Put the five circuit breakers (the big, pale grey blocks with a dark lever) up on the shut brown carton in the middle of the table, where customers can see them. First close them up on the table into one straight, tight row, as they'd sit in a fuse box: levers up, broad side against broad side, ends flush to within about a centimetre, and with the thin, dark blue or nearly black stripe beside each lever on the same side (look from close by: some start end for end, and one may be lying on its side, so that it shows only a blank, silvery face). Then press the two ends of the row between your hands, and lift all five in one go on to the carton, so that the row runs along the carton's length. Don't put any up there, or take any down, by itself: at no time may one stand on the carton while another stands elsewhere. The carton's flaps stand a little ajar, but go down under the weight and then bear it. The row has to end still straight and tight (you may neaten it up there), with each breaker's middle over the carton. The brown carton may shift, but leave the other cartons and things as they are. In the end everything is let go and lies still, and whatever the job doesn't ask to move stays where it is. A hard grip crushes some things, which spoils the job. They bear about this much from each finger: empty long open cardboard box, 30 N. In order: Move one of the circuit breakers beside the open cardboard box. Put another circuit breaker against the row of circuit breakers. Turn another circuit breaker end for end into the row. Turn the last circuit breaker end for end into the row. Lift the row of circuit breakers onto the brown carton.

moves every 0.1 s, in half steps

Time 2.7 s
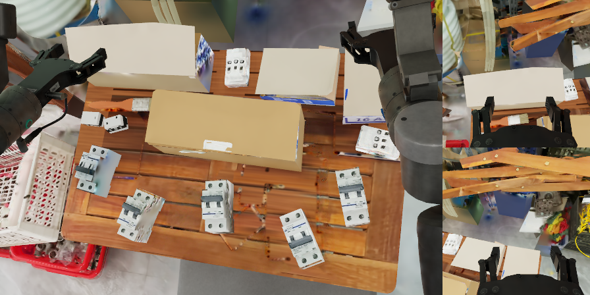C569 R512648331494558581600498509072e530639204 L399653335516561578598501479072e371641211

R498508490496490500500
R495516480492482498500
R501526472488474497500
R496530466486468497500
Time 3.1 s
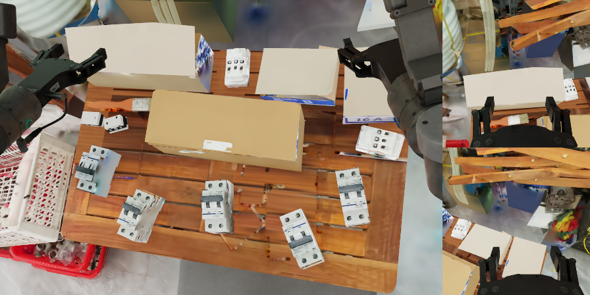C569 R510651326482563576597499525072e540634203 L399653335516561578598501479072e371641211

R500532464486466493500e600434495
R498534462484466493500e598424501
R498538460484464491500
R496534460486464491500
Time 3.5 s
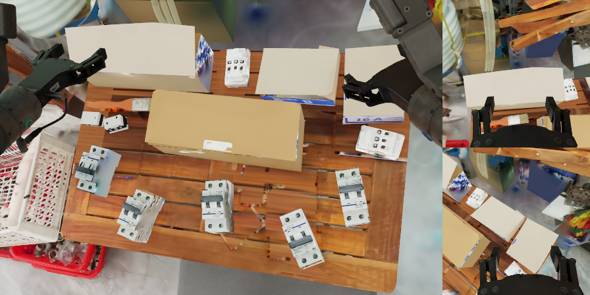C569 R508658318467571561587499549072e557620203 L399653335516561578598501479072e371641211

R498532462488466491500
R496532462487464489500
R496534462487464489500
R496532464487464489500
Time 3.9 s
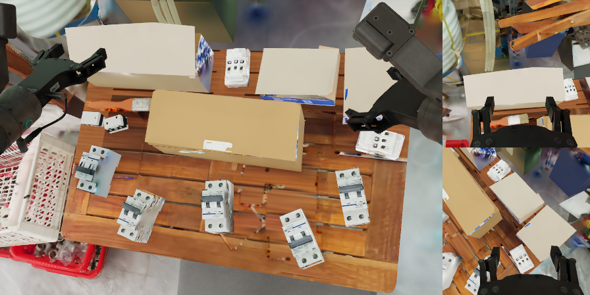C569 R507664310458579545571498570072e567608208 L399653335516561578598501479072e371641211

R498532464487464487500
R496530464489466486500
R496530464491466486500
R494532464491464486500
